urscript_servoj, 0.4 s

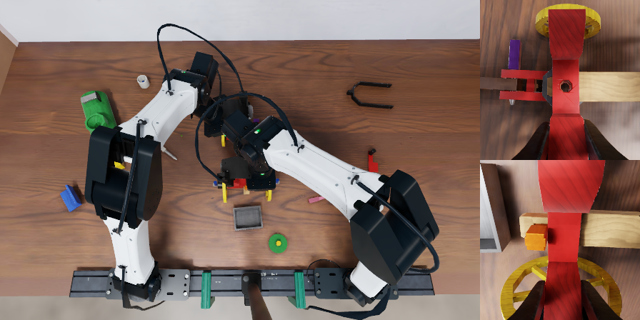R joints 43 110 80 -62 -1 -50, 254 -17 90, -2 0 -100, 100 4 -2, 20. L joints -15 123 93 -51 29 69, 401 50 89, 1 -49 -87, -100 -3 0, 20. Camera 56 27 794, 34 0 -94, 0 -100 0
servoj([0.7495, 1.9113, 1.3999, -1.0796, -0.0211, -0.8711]) # right
rq_move(200) # right
servoj([-0.2668, 2.1467, 1.6246, -0.8842, 0.4981, 1.2028]) # left
rq_move(200) # left

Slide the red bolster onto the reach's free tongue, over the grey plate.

servoj([0.7495, 1.9113, 1.3999, -1.0796, -0.0211, -0.8689]) # right
rq_move(230) # right
servoj([-0.2658, 2.1484, 1.6256, -0.8842, 0.5020, 1.2035]) # left
rq_move(231) # left
